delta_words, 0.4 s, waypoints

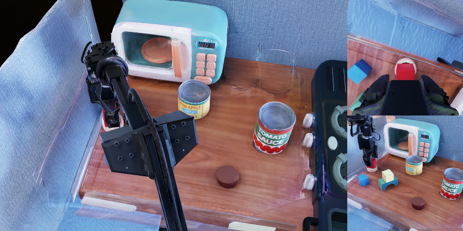R -119 679 518, -1 100 1, -14 -1 99, 55. Camera 730, 0 80 60, 100 0 0

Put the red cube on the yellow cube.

R down 12 tipnear 1 open 1
